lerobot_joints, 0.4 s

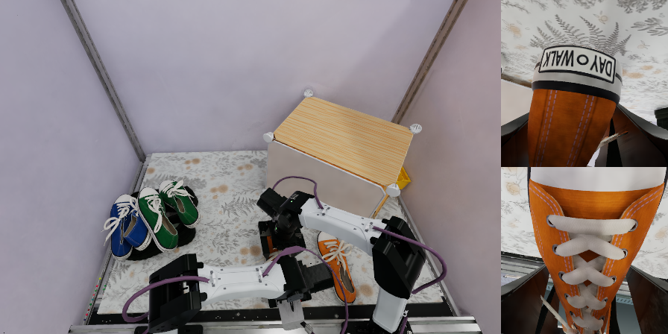R joints 46 106 83 -60 -4 40, 212 -31 99, 3 13 -99, 12 -98 -13, 82. L joints -78 105 78 -55 -17 94, 161 -35 104, 33 -6 -94, -15 98 -11, 65. Camera -110 64 894, 66 -1 -75, -2 -100 0
{"right_j1.pos": 45.9, "right_j2.pos": 106.4, "right_j3.pos": 82.9, "right_j4.pos": -59.7, "right_j5.pos": -4.0, "right_j6.pos": 39.7, "right_grip.pos": 95, "left_j1.pos": -77.6, "left_j2.pos": 105.0, "left_j3.pos": 77.6, "left_j4.pos": -54.8, "left_j5.pos": -17.5, "left_j6.pos": 94.0, "left_grip.pos": 75}

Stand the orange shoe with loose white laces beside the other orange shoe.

{"right_j1.pos": 46.1, "right_j2.pos": 107.2, "right_j3.pos": 83.5, "right_j4.pos": -60.0, "right_j5.pos": -4.1, "right_j6.pos": 39.8, "right_grip.pos": 91, "left_j1.pos": -77.6, "left_j2.pos": 105.0, "left_j3.pos": 77.6, "left_j4.pos": -54.8, "left_j5.pos": -17.5, "left_j6.pos": 94.0, "left_grip.pos": 30}
